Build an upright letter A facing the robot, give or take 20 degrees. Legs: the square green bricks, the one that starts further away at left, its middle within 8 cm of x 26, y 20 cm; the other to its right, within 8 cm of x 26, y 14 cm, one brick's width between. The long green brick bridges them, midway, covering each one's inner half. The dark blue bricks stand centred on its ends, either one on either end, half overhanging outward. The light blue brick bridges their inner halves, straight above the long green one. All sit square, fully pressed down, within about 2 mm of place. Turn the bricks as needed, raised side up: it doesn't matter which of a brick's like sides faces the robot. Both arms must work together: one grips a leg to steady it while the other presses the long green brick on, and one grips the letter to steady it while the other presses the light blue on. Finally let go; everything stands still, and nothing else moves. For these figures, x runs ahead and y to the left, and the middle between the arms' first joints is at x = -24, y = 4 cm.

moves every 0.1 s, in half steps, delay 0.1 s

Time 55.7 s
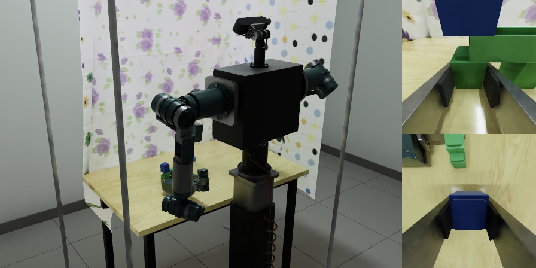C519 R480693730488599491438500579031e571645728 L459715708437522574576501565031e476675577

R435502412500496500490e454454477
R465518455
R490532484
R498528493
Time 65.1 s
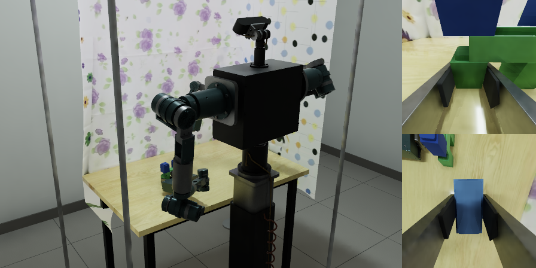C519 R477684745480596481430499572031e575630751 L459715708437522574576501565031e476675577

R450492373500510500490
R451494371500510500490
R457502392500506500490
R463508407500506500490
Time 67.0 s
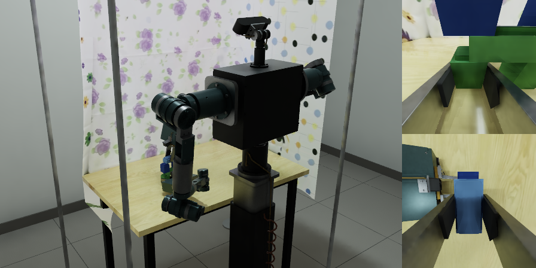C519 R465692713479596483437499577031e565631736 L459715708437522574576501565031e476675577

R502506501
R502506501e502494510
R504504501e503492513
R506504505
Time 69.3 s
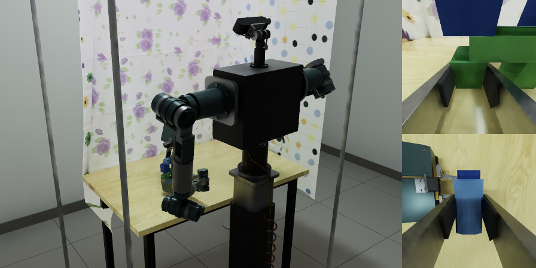C519 R465693713478596483436499577031e566631737 L459715708437522574576501565031e476675577

R500498500500502500524 L500500500500500500520
R500500500498502499515 L500500500500500500512
hold
R500472500 L512494486
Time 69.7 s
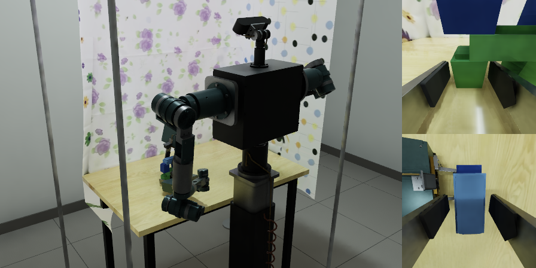C519 R466695714479596483437500578054e565631737 L459715708437522574576501565051e477675576

R500442500 L523490472
R499440502 L531484463
R499450502 L533476460
R499472502 L528476466
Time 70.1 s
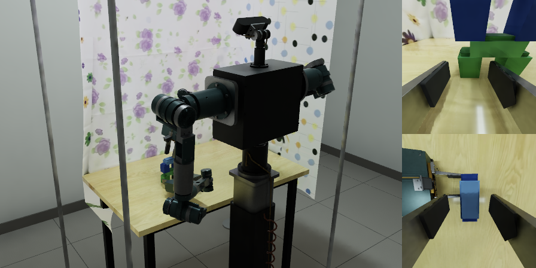C519 R466683713479596483437500578054e564628739 L465711701437522574576501565051e478675572

R499492502e498486512 L522476474
Re499488510 L512488486
R501500506 L504498495
hold
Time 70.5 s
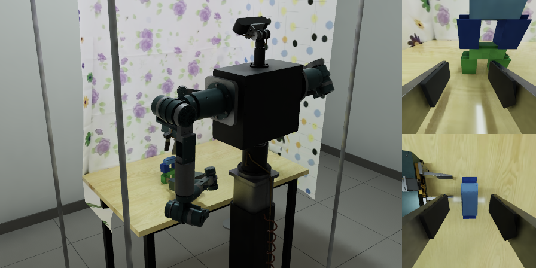C519 R466682713479596483437500578054e564626740 L468708698437523574576501565051e479675568

hold
hold
hold
hold
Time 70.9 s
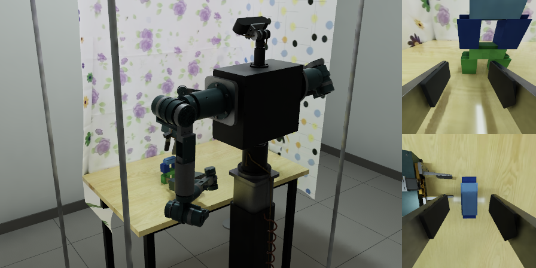C519 R466682713479596483437500578054e564626740 L468708698437523574576501565051e479675567

hold
hold
hold
hold
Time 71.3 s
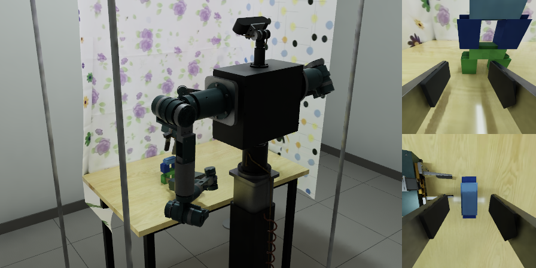C519 R466682713479596483437500578054e564626740 L468708698437523574576501565051e479675567

hold
hold
hold
hold
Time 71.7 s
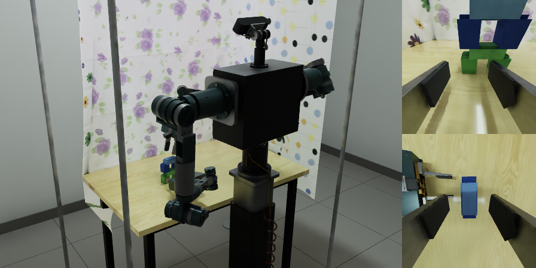C519 R466682713479596483437500578054e564626740 L468708698437523574576501565051e479675567

done
